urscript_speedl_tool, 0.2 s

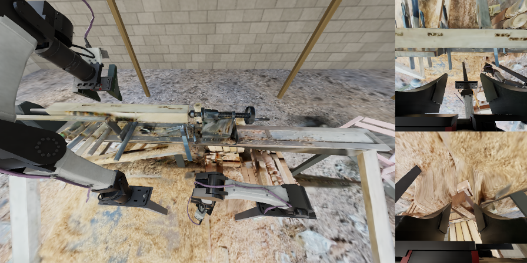R 54 964 166, -4 100 5, -87 -6 50, 60. L -355 241 391, 3 86 50, 100 -2 -3, 87. Camera 564, -2 76 65, 100 2 0

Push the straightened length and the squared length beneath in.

speedl(in_tool([0.004, -0.017, 0.134, -0.10, -0.05, -0.47]), a=5) # right
rq_move(173) # right
speedl(in_tool([0.000, 0.000, 0.000, 0.00, 0.00, 0.00]), a=5) # left
rq_move(0) # left
